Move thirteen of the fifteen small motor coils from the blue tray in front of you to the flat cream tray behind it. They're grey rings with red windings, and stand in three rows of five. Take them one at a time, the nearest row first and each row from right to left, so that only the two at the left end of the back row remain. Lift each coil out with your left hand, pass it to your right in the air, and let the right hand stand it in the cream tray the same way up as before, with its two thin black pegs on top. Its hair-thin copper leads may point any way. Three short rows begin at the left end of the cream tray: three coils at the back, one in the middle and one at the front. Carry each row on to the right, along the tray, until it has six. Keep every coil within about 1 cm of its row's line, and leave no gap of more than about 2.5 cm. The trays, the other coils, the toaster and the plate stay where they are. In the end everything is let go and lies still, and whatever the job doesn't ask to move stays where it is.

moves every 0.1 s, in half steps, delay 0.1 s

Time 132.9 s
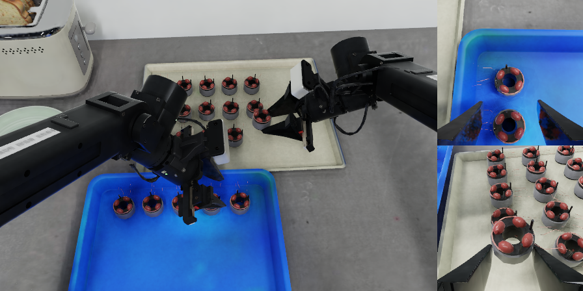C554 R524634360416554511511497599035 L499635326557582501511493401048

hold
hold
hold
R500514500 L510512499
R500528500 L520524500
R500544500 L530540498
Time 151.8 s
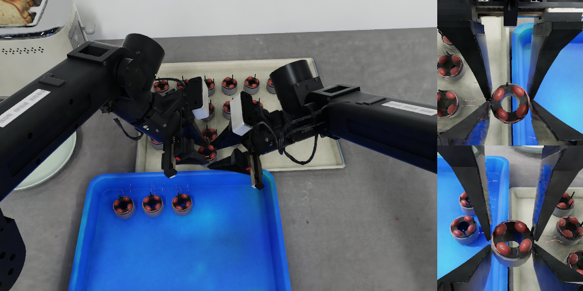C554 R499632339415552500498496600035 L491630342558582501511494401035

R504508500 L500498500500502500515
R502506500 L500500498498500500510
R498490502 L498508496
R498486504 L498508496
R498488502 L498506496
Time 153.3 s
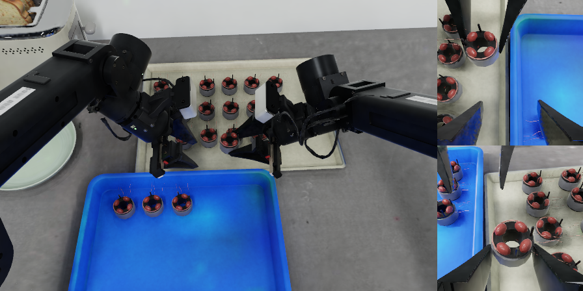C554 R509632346416553510511497599035 L487630341557582500512492401048

R536506545498530498490 L481496482
R538506549500532498490 L479498484506502499500
R542504556500536498490 L476504474506502499500
R536504547500530498490 L484502479
R540504551500532498490 L485500485506502499500
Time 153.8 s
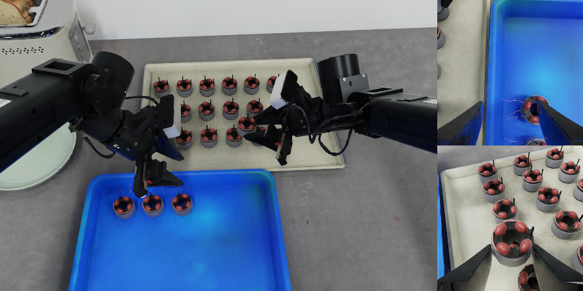C554 R517633356421553530534498594035 L481632334557582499511491401048

R544504556500536498490 L482502480
R538504547500530498490 L485500483
R538506545500530498490 L489498487
R535508543498530498490 L491498489
R536510545498530498490 L491498487
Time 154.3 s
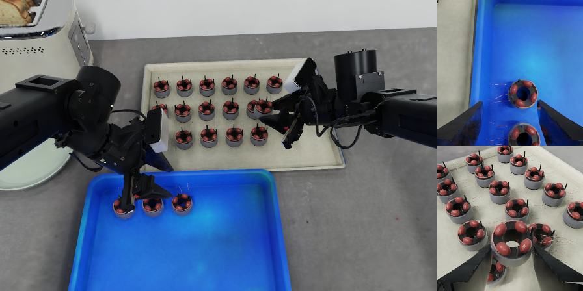C554 R524633365429553546553497585035 L477634329557582500512492401048

R527510532498522498490 L495496494
R522510526500518498490 L494494496
R520508526500518498490 L496494496
R522510528500518498490 L496494496
R520510524500516498490 L496494496
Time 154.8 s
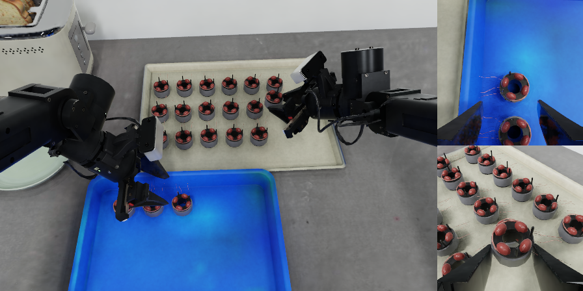C554 R529633371436553555564498577035 L475635327557582500511492401048

R518508522500514498490 L498494496
R513506515500510498490 L500492500
R513508515500510498490 L500492500
R515508517500512498490 L498494498
R516508521500514496490 L496494496504500498500
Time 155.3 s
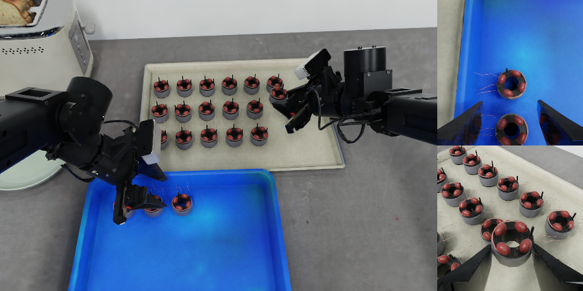C554 R531633373439554559568498573035 L474636326557582500511492401048

R513508517500512496490 L498494498
R509508511500508498490 L500492500
R505508506 L502492502
R505508506 L502490502
R505508506 L502490502
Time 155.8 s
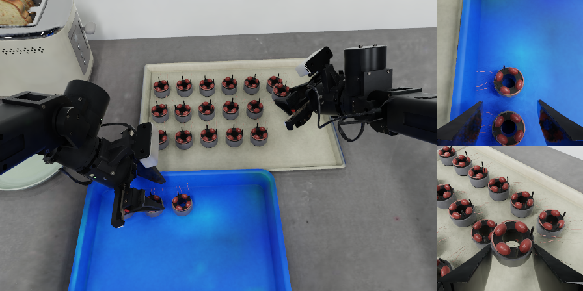C554 R532633375442554561571497570035 L474636325557582501511493401048

R505508506 L502490502
R506506504 L500494502
R504502504 L500496502
hold
hold
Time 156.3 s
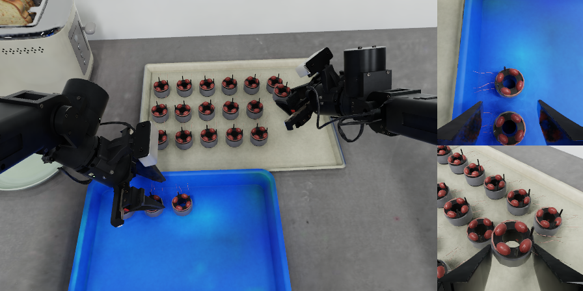C554 R533634376443554562572497569035 L474635325558582501511494401048

hold
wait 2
R500516500 L510514499
R500530500 L520528500
R498544498 L528542500
R498550500 L530552500
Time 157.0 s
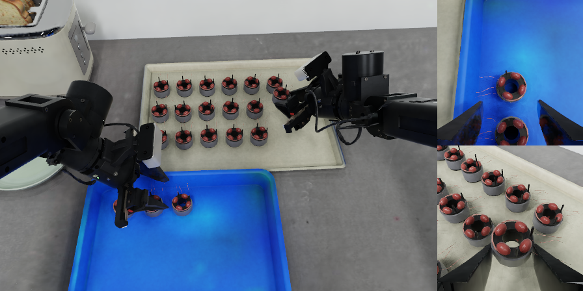C554 R533638376443554562572497569035 L476637326558581502511495401048

R498540500 L524548500
R498528500 L516538501
R498512500502500500516 L506524502498498502472
R498504500500498500516 L500516502498498504472
R498502500500498500512 L498510500498498504484
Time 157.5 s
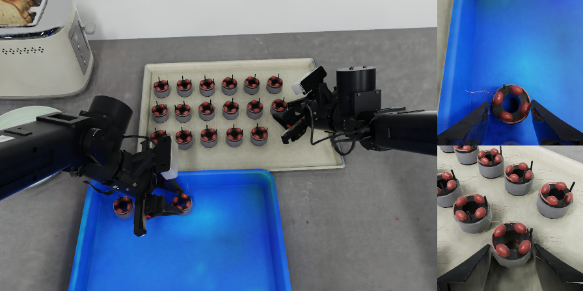C554 R533645376443554563573497569043 L481644326559581502510495401036

R498506496 L498510500498498504487
R499510492 L498510500498498504487
R499510492 L498512500498498504487
R499506494 L498510500
R498504498 L498510502
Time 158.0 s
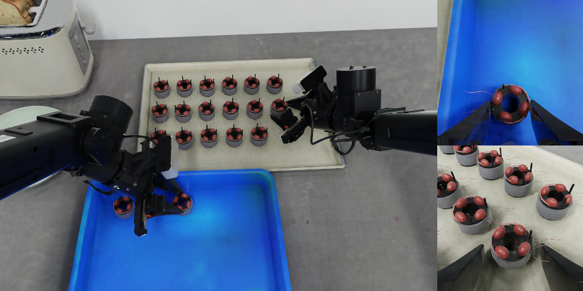C554 R533645376443554562573497569050 L481644326559581501511494401035

R500504498 L498510502
R505488492 L498502500
R509470489 L498496500
R508450477500494500500 L498486500
R505432466502488500500 L498474500
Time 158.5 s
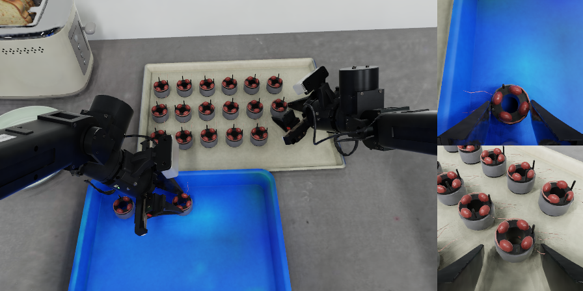C554 R533643374443555561572498570050 L481644326558581501511493401035

R500450474502490500500 L496476500
R483470464500480500500 L500460500
R468482449498468500500 L502444500
R453482436498460500500 L511432511
R443484435502458500500 L518432520
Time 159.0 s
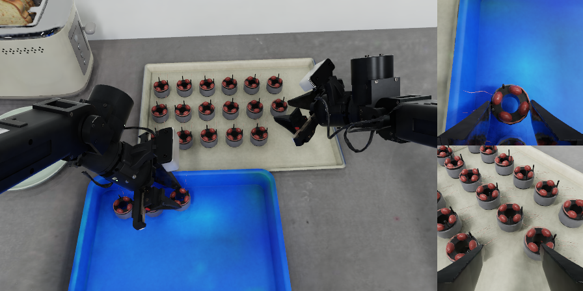C554 R531634366434555551560498580050 L480638327556583501512494401035

R441488435502458500500 L526450528
R443490435502458500500 L530472531
R445488437502458500500 L530486531
R447488439502460500500 L528486528496502496490
R465492459502474500500 L517488515
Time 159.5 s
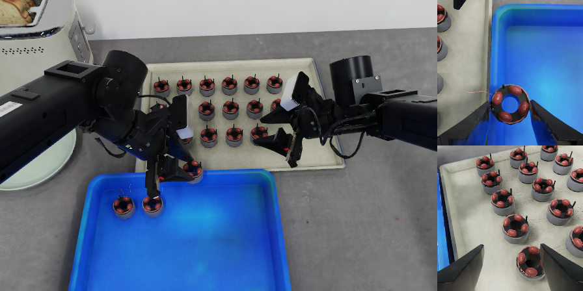C554 R520632352421554527531497595050 L486631336556583502511495401035

R471496461500476500500 L513488509
R473496464500476500500 L513486511
R469496461498476502500 L515486511
R478500472498484502500 L512488505
R484500477498486500500 L510488503
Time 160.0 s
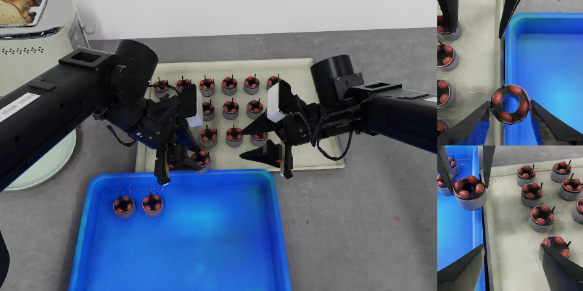C554 R513631345417554512513497599050 L489631340556583501511494401035

R486498481500488500500 L510488505
R482496478500488502500 L510488505
R484498481498488502500 L508490503
R487496483498490502500 L508490501
R489498483498492500500 L508488503
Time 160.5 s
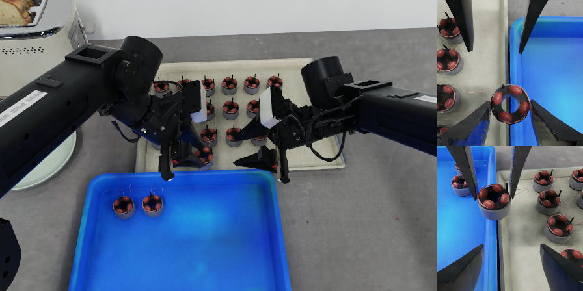C554 R511631342416554505504497600050 L490631341556583501511494401035

R487498483500492500500 L508488503
R487496485500490500500 L508488503
R491496489498494502500 L506490500
R497498492 L504490498
R497498494 L504490496
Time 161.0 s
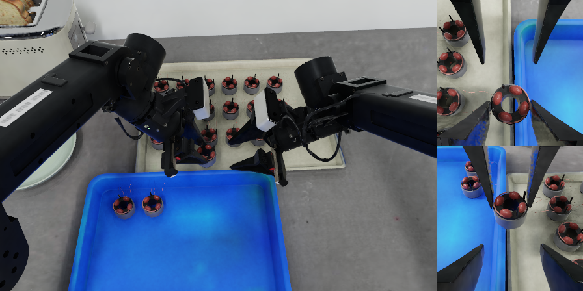C554 R509631340416554501499497600050 L491631343556583501511494401035

R498498496 L504490496
R498498496 L502490496
R496498496 L504490496
R498498498 L504490496
L502490496
L502492498
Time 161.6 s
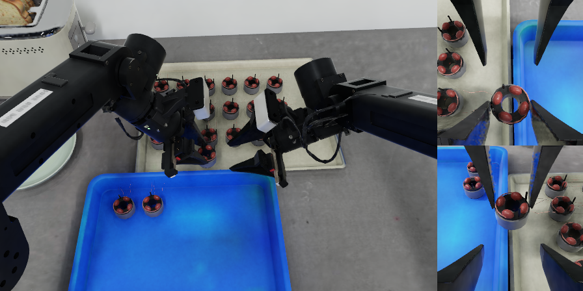C554 R509631339416554501499497600050 L491631342557582501511493401035

L502494500
L500494500
L500494502
L500496500
hold
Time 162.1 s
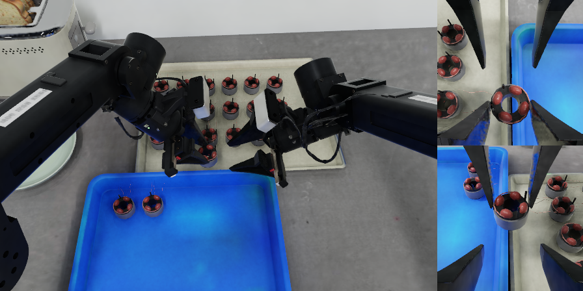C554 R509631339416554501499497600050 L492630342557582500511493401035

hold
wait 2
R488502499
R476504498
R464506499
R462508501
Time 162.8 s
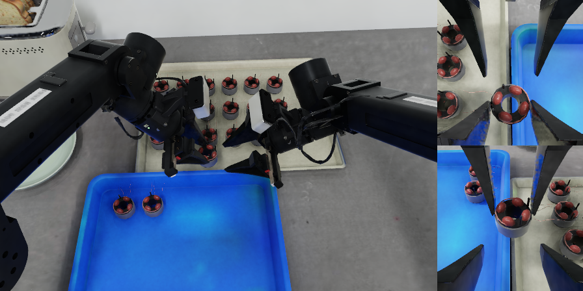C554 R506631338415553500498498600050 L492630342558582500511493401035

R470508503
R477506506
R491506507502504496471
R500506506502502496471
R501506506500502498482
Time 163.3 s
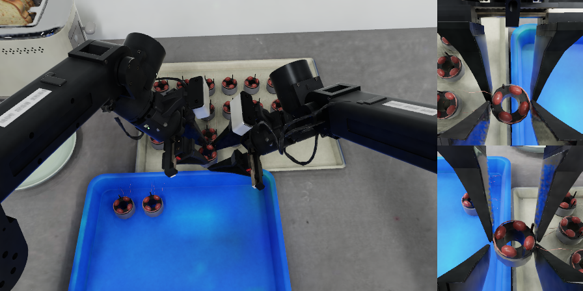C554 R499631338415553500498497600037 L492630342558582500510493401035

R502504502500502498486
R502504502500502498486
R502506502500502498486
R502504502
R504504502
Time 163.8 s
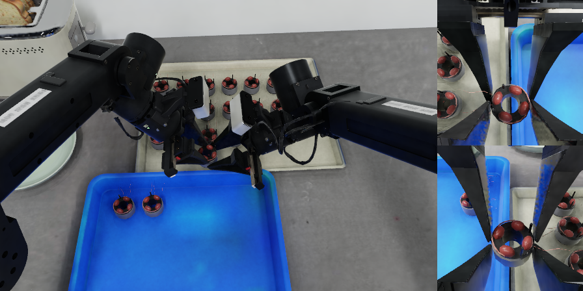C554 R499632338415553500498497600035 L492630342558582500510493401035

R504504502 L500500502502502500515
R502504502 L500500502502502500515
L500500500500500500510
R498494500 L498504498
R498494500 L498504498
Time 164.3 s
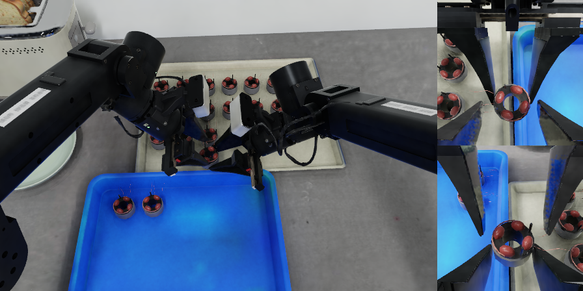C554 R500633338416555501499497600035 L492629343558582501510494401048

R498494500 L498502498
R498494500 L500502498
R498494500 L500504498
R514494505 L484496497
R529494510 L470488496
R550498522500502500490 L451478490500500496500
R562502529500504500490 L441474483503502490500
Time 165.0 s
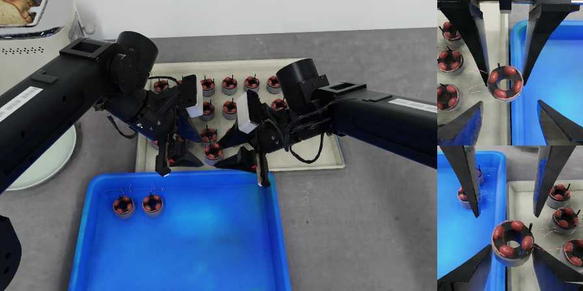C554 R503632340416554501500497600035 L488628342558582500511493401048

R554504527 L449478482503502488500
R554508527498504500490 L459482485503504490500
R556508529498504500490 L465482485503504490500
R561506533498506500490 L463482483503504490500
R563508535498506500490 L469486485501502492500
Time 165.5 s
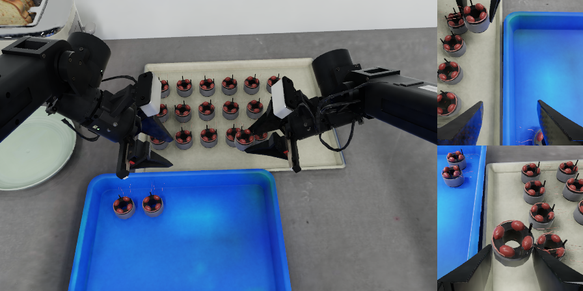C554 R517633349416554506505496600035 L476624338564577501510493401048

R558508531 L479490490500502494500
R550508524498502500490 L487492491
R531504511 L493494491
R523502508496502500490 L499496494
R521504510 L500498496
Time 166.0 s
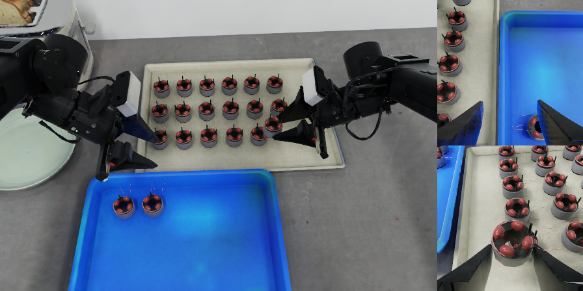C554 R529634356416554509509496600035 L472622337567575501510493401048

R525506512
R521506508498502500490
R516504503
R508502501
R510502501
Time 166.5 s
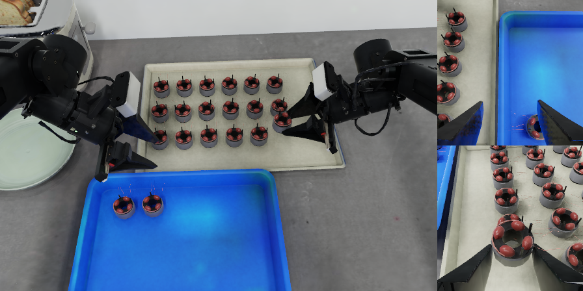C554 R534634359417554511510496599035 L472622336567574501509493401048

R510502501
R514504503496502502490
R514504503
R506502500
R500502496
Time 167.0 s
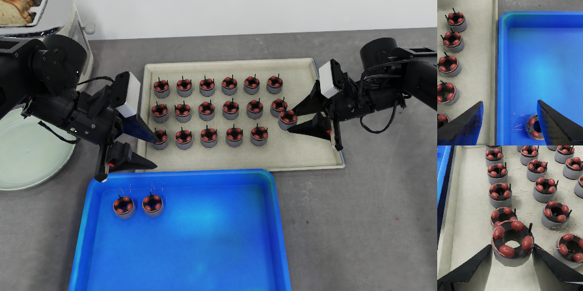C554 R537634361417554512512496599035 L472622336567574501509493401048

R499502494
R499502494
R499502494
R499502494
R498502496
hold
